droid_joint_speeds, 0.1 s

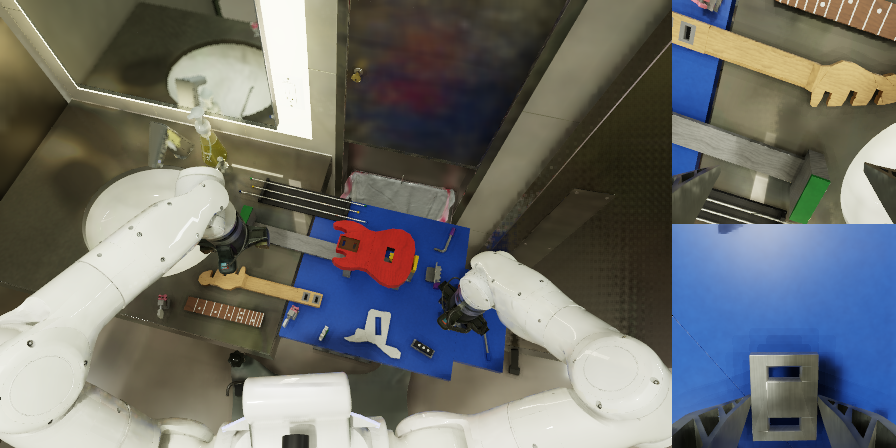R joints -109 43 79 -119 18 -12 44, 298 -351 23, -1 0 -100, 81 59 0, 34. L joints -70 -68 65 -103 -21 -46 -46, 425 153 202, 17 -2 -99, -7 100 -3, 85. Camera 40 -39 1083, 44 -2 -90, -2 -100 1

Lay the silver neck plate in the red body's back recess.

[-0.05, 0.28, 0.57, 0.11, 0.93, 0.38, 0.43, 1.00, 0.00, 0.00, 0.00, 0.00, 0.00, 0.00, 0.00, 0.00]
